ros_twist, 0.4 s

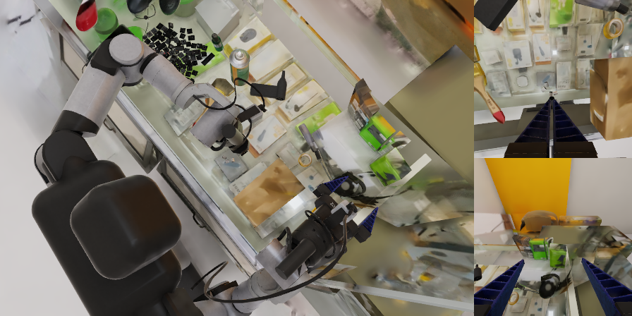R 538 -227 286, 96 13 -24, 13 -99 1, 103. L 387 95 82, 23 -8 -97, 5 -99 9, 7. Camera 213 -160 1379, 11 16 -98, 83 -56 0

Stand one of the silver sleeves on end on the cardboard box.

right_twist: {linear: {x: 0.000, y: 0.000, z: 0.000}, angular: {x: 0.00, y: 0.00, z: 0.00}}
right_gripper: {position: 0.103}
left_twist: {linear: {x: 0.021, y: -0.055, z: 0.014}, angular: {x: -0.10, y: -0.21, z: -0.18}}
left_gripper: {position: 0.000}
